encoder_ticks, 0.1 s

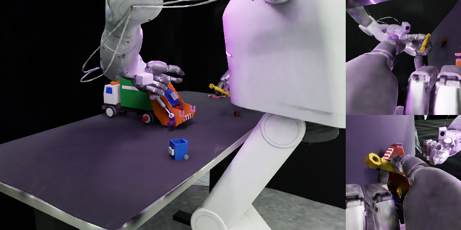R joints 79 -82 -28 125 -36 -12 -9, 266 -140 116, -10 92 -38, -61 24 75, 10, tips -35 -86 194, -33 -102 194, -18 -75 99, 1 -78 91, 19 -87 80. L joints 94 -45 -29 86 -38 39 20, 331 47 186, -79 -60 -13, 52 -53 -67, 26, tips -43 78 196, -41 112 196, -17 75 101, 3 76 93, 21 82 84. Camera -227 922 338, 54 -80 -26, -83 -56 0
2942,1117,1732,3475,1640,1911,1947,10,-35,-86,194,-33,-102,194,-18,-75,99,1,-78,91,19,-87,80,3117,1539,1713,3021,1610,2497,2272,26,-43,78,196,-41,112,196,-17,75,101,3,76,93,21,82,84

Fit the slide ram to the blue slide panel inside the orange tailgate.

2936,1140,1736,3467,1677,1915,1970,0,-35,-86,194,-33,-102,193,-18,-75,99,1,-78,91,19,-87,80,3117,1539,1713,3021,1610,2497,2272,28,-43,79,196,-41,112,196,-17,75,101,3,76,93,21,82,84
